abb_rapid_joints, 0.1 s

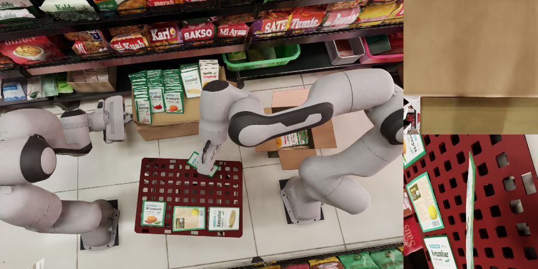R joints -46 40 119 -128 3 105 60, 112 -52 416, -60 9 -80, 71 -40 -58, 3. L joints -8 9 5 -150 -94 89 24, 380 246 230, 1 -100 3, 100 1 -1, 0. Camera -33 -3 1273, 28 -3 -96, -12 -99 0
T_ROB_R: MoveAbsJ [-45.9,39.6,119.5,-128.2,3.4,105.5,60.0], vmax, fine, tool0;
T_ROB_R: g_MoveTo 3.0;
T_ROB_L: MoveAbsJ [-8.4,9.4,5.4,-149.7,-94.5,88.6,23.9], vmax, fine, tool0;
T_ROB_L: g_MoveTo 0.0;

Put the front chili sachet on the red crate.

T_ROB_R: MoveAbsJ [-47.7,44.2,123.3,-133.3,2.0,102.2,57.2], vmax, fine, tool0;
T_ROB_R: g_MoveTo 0.0;
